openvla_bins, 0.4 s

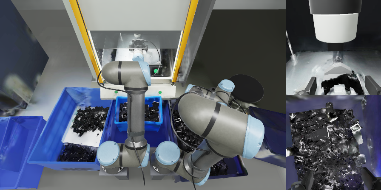R 444 123 1106, 0 55 83, 100 0 0, 87. L -35 -414 1302, 0 -61 79, 100 0 0, 87. Camera 1441, 0 -55 -84

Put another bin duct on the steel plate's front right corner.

128 128 128 128 128 128 255 128 128 120 135 128 128 254
